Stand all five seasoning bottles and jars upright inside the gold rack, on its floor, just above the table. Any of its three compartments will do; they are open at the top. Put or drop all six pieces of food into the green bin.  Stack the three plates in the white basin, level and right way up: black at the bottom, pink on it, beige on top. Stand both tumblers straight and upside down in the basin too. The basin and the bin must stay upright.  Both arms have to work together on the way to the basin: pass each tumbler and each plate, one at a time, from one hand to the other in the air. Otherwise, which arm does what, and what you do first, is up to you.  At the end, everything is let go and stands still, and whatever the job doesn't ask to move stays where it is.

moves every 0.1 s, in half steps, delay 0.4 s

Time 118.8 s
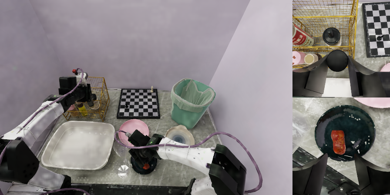C546 R504685312472593522573506568059 L422644397501555583600505495039

L497588501
R500526494496502499500 L498570508
R498552487494504498500 L498558506
R496564486496504499500 L501542504
R492558493 L501532504
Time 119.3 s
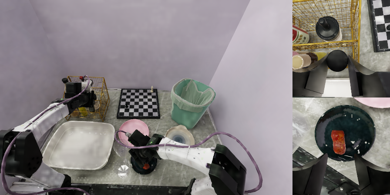C546 R504685312472593522573506568059 L422658396502560580599508492039

R484534505502506507500 L499524504
R477518511505506510500 L499520504
R479508512503506509500 L499522497497502503490
R484508510504506508500 L498528493492502504490
R489504507502506507460 L499528491491502503519
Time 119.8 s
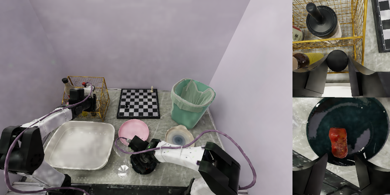C546 R507696308476596517572505569059 L422666397502560580599508492039

R492502506501506504460 L499528491491502503519
R494500504501506504460 L499528491491502503518
R494498504501506503467 L499528489491502503500
R494498504501508503466 L499530489489502503500
R494498504501508503466 L500530487489502503500
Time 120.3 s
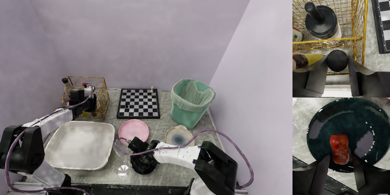C546 R505698309474595519572506569035 L422666397502559581599509492055

R494498504501506503490 L498532487489502503500
R489454509502506507490 L500496475489502503500
R483410513505506510490 L500460462489502503500
R499368527505506510490 L500434449489502503500
R511334544507504511490 L502404444492502504500
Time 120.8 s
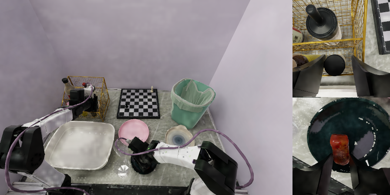C546 R505698309474595519572506569035 L422666397502558582599509492057

R538330557512506502490 L503388446
R566344562514506488490 L504398442491502501500
R575376552514504477490 L504434451487502502500
R577396546514502471490 L502462456482500503500
R574410543516502471490 L504482461482502505500
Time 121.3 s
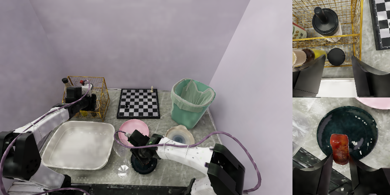C546 R504679315469592523574508567035 L422654393502557582599509492057

R571414546517502474490 L504494468482502503500
R570416550519502475490 L502498473486500504500
R569416554518502477490 L503504478489500503500
R553434543516502482490 L504504480491502503500
R553434543516502484490 L504502482492500504500
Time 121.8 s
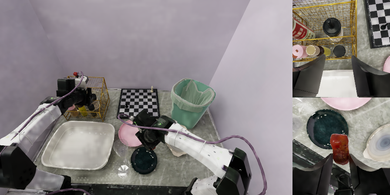C546 R514661323479593529574496567035 L421642389502558581599509491057

R557432544518502485490 L504500482493500502500
R562418554520504483490 L504500482493500502500
R550430546519504487490 L504502482493502502500
R550432546518502489490 L504500482493500502500
R556434546518502489490 L504502482492500504500
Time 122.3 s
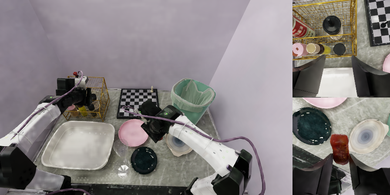C546 R522651331488593535573485567035 L421642389502559580599509491057

R563422557522504490490 L504502482493502502500
R552432547521504492490 L504502482493500502500
R550432546521504492490 L504500482493500502500
R554434547521502494490 L506500483493502502500
R563424559523504495490 L504502482492500504500
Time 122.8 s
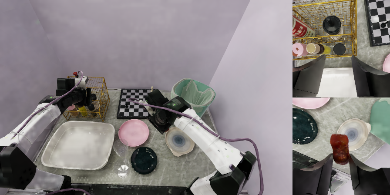C546 R531642339492590542573476564035 L421642389502559580599509491057

R553434549522504497490 L504502482493500502500
R548436547521502499490 L504502482493500502500
R549438550521502501490 L504500482493500502500
R558428561526504504490 L504500482492500504500
R546434553523504506490 L504502482493500502500
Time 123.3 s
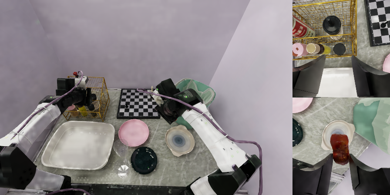C546 R540632348496586551574468560035 L421642389502559580599509491057

R541438554525502508490 L504500482493500502500
R539438559526500511490 L504500482493502502500
R550432571530500512490 L504500482493500502500
R541436562529502509490 L504500482493500502500
R538438563530500510490 L504502482493500502500
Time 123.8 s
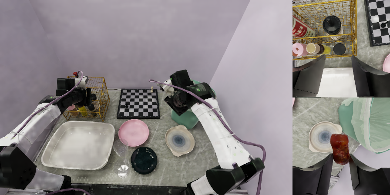C546 R550627355498583556575464556035 L421642389502559580599509491057

R541440568532500513490 L504500482493500502500
R552438578533502515490 L504500482493500502500
R546440566532504513490 L504502482493500502500
R541444568534502513490 L504500482493500502500
R542448571534502513490 L504500482493500502500
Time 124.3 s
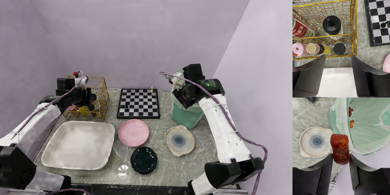C546 R558623364494579561578465552035 L421642389502559580599509491057

R553450583537502516490 L504500482493500502500
R546456570532504513490 L504500482493500502500
R536458571530502510490 L504502482492500504500
R524458567529500507490 L503500484493500502500
R524462569529500507490 L504494489
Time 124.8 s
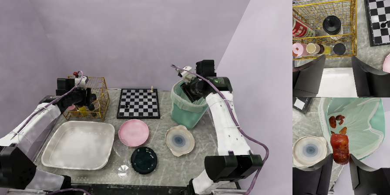C546 R569621374493572569583466544035 L421642389502559580599509491057

R529464564527502507490 L500492494
R530458556525502506490 L499490496
R520454542524500504490 L499490496
R512452540522500503490 L499492496
R509448537523500501490 L499490496
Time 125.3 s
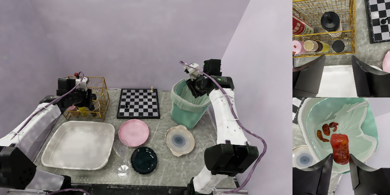C546 R575623384491568573586468540035 L422644387502562578599509490057

R509446537523500501490 L499490496
R511448537521500501490 L501490496
R512448535521500501490 L501490496
R512448535521500501490 L501490496
R512450527519500500490 L499490496
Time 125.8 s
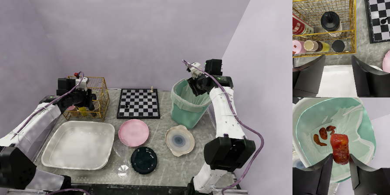C546 R577625389490566574586468539035 L422644387502562578599509490057

R511448523519500500490 L499490496
R511448518519500500490 L501492496
R510448516519500500490 L501494498
R508450513519502500490 L501494498
R508450513519502500490 L501492498
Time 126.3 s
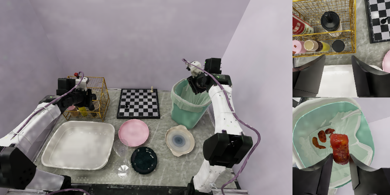C546 R577625393490566575586468540035 L422644387502562578599509490057

R510450514519502500490 L501494498
R510450514519502500490 L501494498
R508450513519502500490 L501494498
R510452514517502499490 L501494498
R508452513517502499490 L501494498
R508452513517502499490 L501494498
R508452513517502499490 L501494496
R508450513517502499490 L501496498
R508450513517502499490
R509456511516502501490
R508466509513502500490
R508470509512502502490
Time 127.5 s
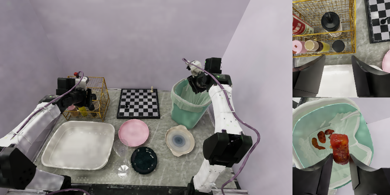C546 R577624393490565575586468539035 L422643387502562578599509490057

R508470509512502502490
R508470509512502502490
R508470509512500502490
R508470509512500502490
R506470508512500502490
R506470508513502500490
R506470508513500500490
R506472508511502499490
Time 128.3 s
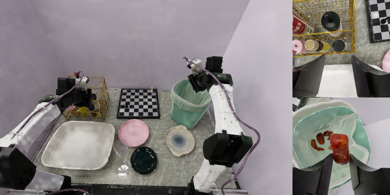C546 R578622394490563577586467539035 L422643387502562578599509491057

R504474508510500501490
R504474506510502501490
R504472506510500501530
R504474506510500501530
R504474506510502501529
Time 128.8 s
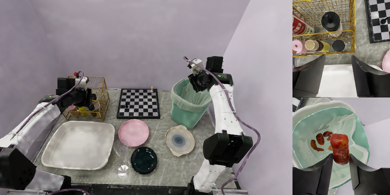C546 R578622394490563577586467538035 L422643387502562578599509491057

R504474506510502501500
R504474506510502501500
R504474506510502501500
R504474506510502501500
R490482478501502509500
R476490450494502517500
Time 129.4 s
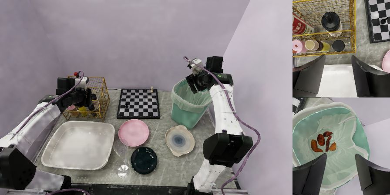C546 R578622394490563577586467538064 L422643387502562578599509491057

R464496423487502525500
R466496424488502523500
R467492409489504528500
R470492404487504532500
R470498391484504537500
